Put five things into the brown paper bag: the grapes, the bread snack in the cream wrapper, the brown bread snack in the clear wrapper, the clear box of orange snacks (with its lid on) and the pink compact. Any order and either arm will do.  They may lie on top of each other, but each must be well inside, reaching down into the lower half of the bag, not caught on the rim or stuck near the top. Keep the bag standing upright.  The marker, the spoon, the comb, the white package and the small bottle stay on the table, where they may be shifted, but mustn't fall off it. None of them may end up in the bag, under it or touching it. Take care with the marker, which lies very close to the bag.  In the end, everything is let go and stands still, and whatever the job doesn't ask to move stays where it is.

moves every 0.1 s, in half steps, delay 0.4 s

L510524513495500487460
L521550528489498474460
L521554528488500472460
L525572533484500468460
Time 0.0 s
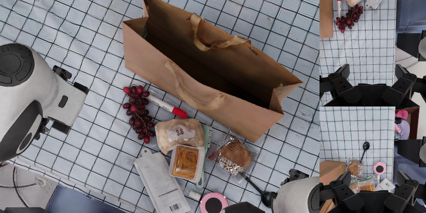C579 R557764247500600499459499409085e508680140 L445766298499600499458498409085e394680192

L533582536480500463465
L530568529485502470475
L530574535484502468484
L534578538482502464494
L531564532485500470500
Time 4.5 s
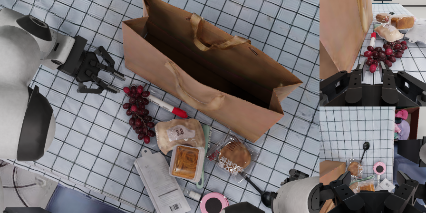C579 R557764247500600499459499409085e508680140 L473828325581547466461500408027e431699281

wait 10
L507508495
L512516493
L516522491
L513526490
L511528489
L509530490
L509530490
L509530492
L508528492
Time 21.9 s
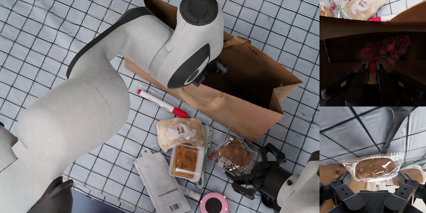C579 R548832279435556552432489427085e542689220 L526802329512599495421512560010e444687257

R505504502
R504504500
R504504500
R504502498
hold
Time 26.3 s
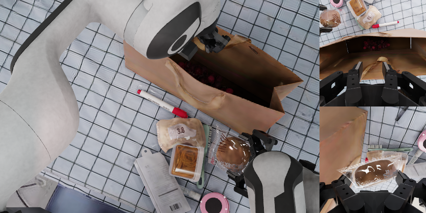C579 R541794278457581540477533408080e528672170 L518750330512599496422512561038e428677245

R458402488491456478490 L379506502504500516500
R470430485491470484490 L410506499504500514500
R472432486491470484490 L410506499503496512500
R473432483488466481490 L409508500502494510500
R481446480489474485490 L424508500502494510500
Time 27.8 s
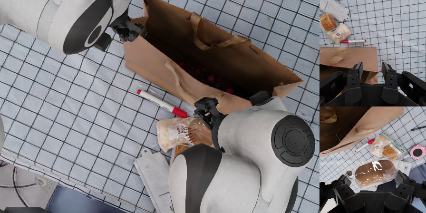C579 R522754284476596516549526417080e521673158 L475750335502600498414503551038e413672233

R517476575486470478490 L416514507506478504500
R524488583485476480490 L426514505506480504500
R526494561487484486490 L447510503505484507500
R528498560487486486490 L447510503505484507500
R531500563487486486490 L444510506505484507500
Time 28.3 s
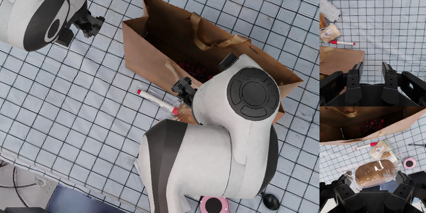C579 R517743295489599509574514435080e521672169 L455752337502600498408503539038e408672229

R532498565488484483490 L438512507504482505500
R529498553489488485490 L442512507504484505500
R530500546490492487490 L446510506504486505500
R533500536491494489490 L454510504504488505500
R534496529491496489490 L458508505505488507500
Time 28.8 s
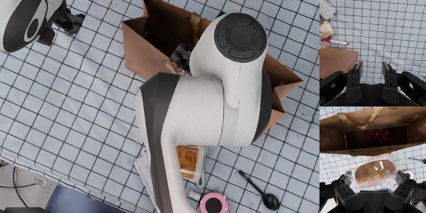C579 R519744309493600506581509442080e522672184 L448753338502600498405502533038e406672227

R535494522490498491490 L463508505505490507500
R534494514490498491490 L467508503505490507500
R534492507492500491490 L471508504504490505500
R534492503492500491490 L473508503502490506500
R535492500492500491490 L473506503502492506500
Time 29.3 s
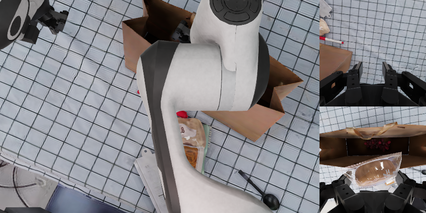C579 R521746321497600505585506447080e523675197 L440754339502600498404503527038e404672226

R534490499492500491490 L473506503502492506500
R534492499492500492490 L475506502502492506500
R532490493492500492490 L477506501502492506500
R531490487492502492490 L481506502503494507500
R530488483492502492490 L483506501503494507500
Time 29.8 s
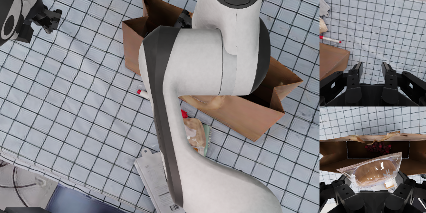C579 R522747325497600505586505449080e524677202 L437754339502600498403503525038e404672225

R528488479492502492490 L485506500503494507500
R527488477492502492490 L487506499504494505500
R527488477492502492490 L489504500504496505500
R523490482493502494490 L494502501
R516492487496502495490
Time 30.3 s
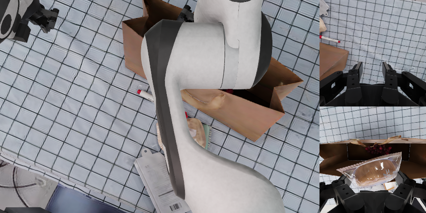C579 R523747327497600505586505449080e524678204 L435754339501600498403502523038e404672225

R507494491
R499498494
R496500495
R497500497
R497500497
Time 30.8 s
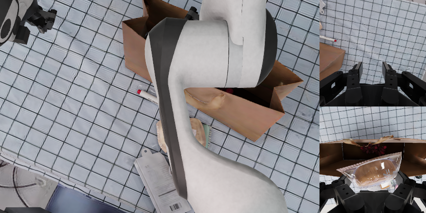C579 R527746325500600502586500449080e524678204 L434755339499600500402499521038e403672225

R497500497
R497500497
hold
hold
hold
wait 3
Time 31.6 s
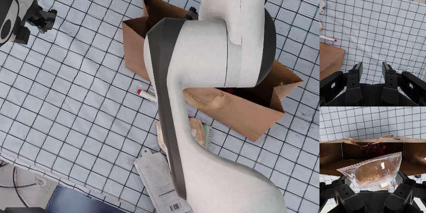C579 R527745325501600501586500449080e524678204 L434755339499600500402499521038e403672224

hold
R502526499
R503552501
R502576504
R502590510
R501598513
R502602514
R500590515
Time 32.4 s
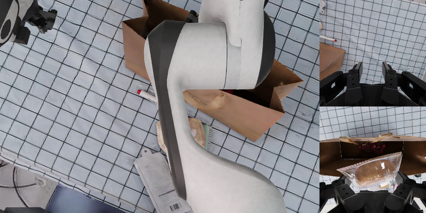C579 R527749324501600500586499448080e524678204 L434755339499600500402499521038e403672224

R500590515
R501592517
R501582517
R501588517
R501594517
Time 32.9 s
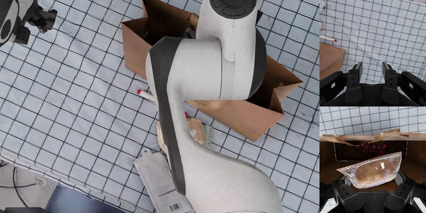C579 R527767323501600500586499449080e525678205 L434755339499600500402499521038e403672224

R499584518
R501590517
R502588519
R500584520
R502562519
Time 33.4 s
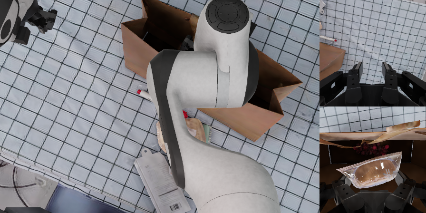C579 R527782323501600500586499449080e525680209 L434755339499600500402499521038e403672224

R502554519
R502546519
R501544517
R501542517
R501538517
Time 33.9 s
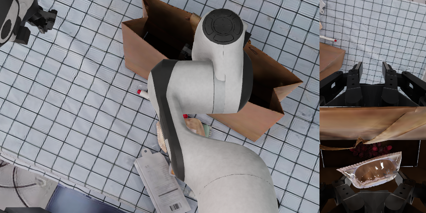C579 R527794323501600500586499449080e525683213 L434755339499600500402499521038e403672225

R501534517
R502532519
R502532519
R502532519
R501528517
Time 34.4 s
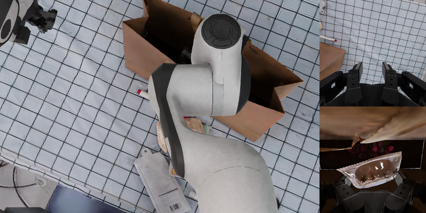C579 R527800323501600500586499449080e526684216 L434755339499600500402499521038e403672225

R501522517
R501516517
R502512519
R502512519
R501512517
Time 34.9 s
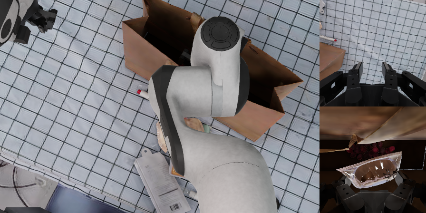C579 R527803323501600500586499449080e526685217 L434755339499600500402499521038e403672225

R501508513
R502504510
R501498508
R501496508
R501496506
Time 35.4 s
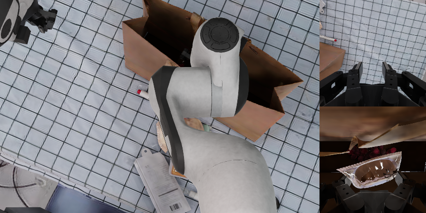C579 R527805324501600501586500449079e526686218 L434755339499600500402499521038e403672225

R499498503
hold
hold
hold
hold
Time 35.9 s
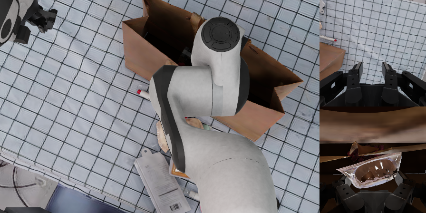C579 R527805325501600502586500448079e526686219 L434755339499600500402499521038e403672225

hold
R499498498498500501514
R499498498498500501506
R499498498498500501506
hold
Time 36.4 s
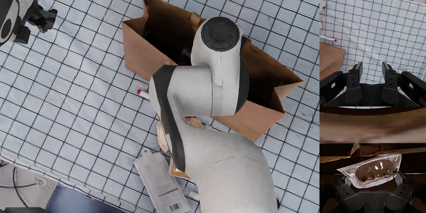C579 R527805325501600502586500449079e526686219 L434755339499600500402499521038e403672225

hold
hold
hold
hold
hold
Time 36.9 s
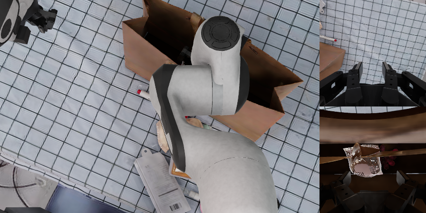C579 R527805325501600502586500449085e526686219 L434755339499600500402499521038e403672225

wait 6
R500452500
R500404500
R500358500
R498328496
R498318490
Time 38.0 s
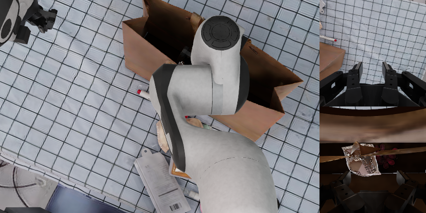C579 R527804325501600501586500449085e526685218 L434755339499600500402499521038e403672225

R496322486
R495332478
R493340473
R486376452500496500500
R478410433500494500500
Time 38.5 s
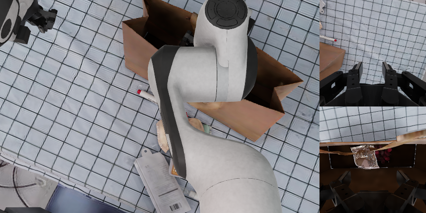C579 R527776326502600501585499448085e525681210 L434755339499600500402499521038e403672225

R473438416500492500500
R478466427500492500500
R478490414500492500500
R476506404500492500500
R473516390500492500500
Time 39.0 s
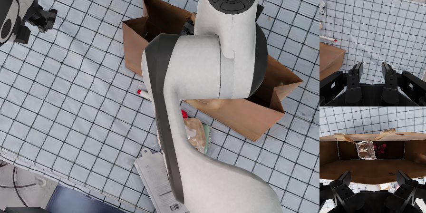C579 R525753321502600501586499449085e524677200 L434755339499600500402499521038e403672225

R476514404501492502500
R479526405503492501500
R480540406504490500500
R479554405506488499500
R482548423506490499500
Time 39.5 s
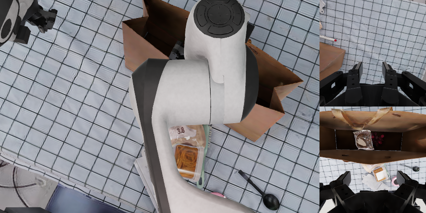C579 R521751309503600499588497452085e522674191 L434755339499600500402499521038e403672225

R486560432506490499500
R492570440506488499500
R494584444506486499500
R496572454506488499500
R496576456508488499500
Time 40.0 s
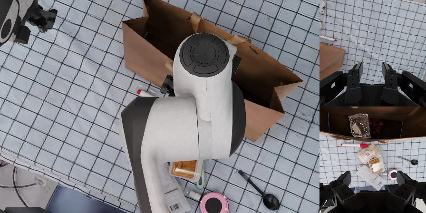C579 R517758296504600496590495457085e521672180 L434755339499600500402499521038e403672225

R499578457508486499500
R500586454508486499500
R501570461507488497500
R501574461507488497500
R501576462507486497500
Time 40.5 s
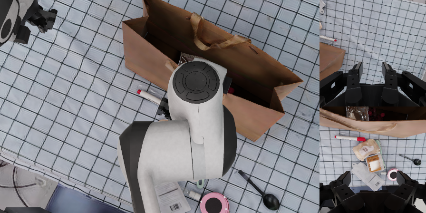C579 R516773288505600496593494463085e520672177 L434755339499600500402499521038e403672225

R502588460507484495500
R503574466505486496500
R501580467505486496500
R500584470505484496500
R500592470505484496500
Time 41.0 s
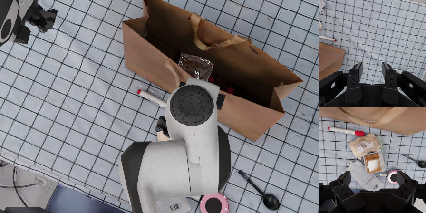C579 R516785283505600496595494468085e520672177 L434755339499600500402499521038e403672225

R501580471505486496500
R501574478504488498500
R502564484506492499500
R502556488506494499500
R504550490506494499500
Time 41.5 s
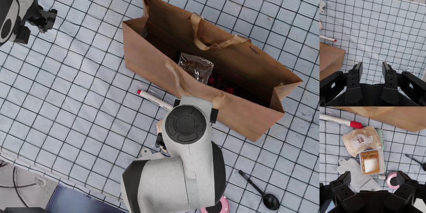C579 R516801277508600496597491476085e520672182 L434755339499600500402499521038e403672225

R505542491506496498500
R506536493506496498500
R506532493506498498500
R506528493506500499500
R508528492506500499500
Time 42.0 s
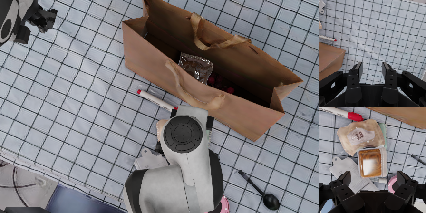C579 R516810275508600496597491479085e520673187 L434755339499600500402499521038e403672225

R507528491506500499500
R507522491506500498500
R506516493506500498500
R506512493506500499500
R505508496506500499500
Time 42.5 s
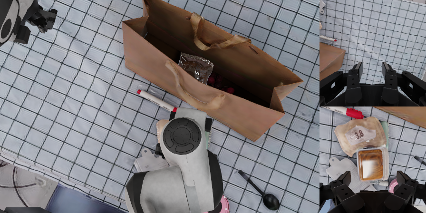C579 R516814275508600495598491480085e521674191 L434755339499600500402499521038e403672225

R505506496506500499500
R504506494506500499500
R506506493
R506504493
R505500496
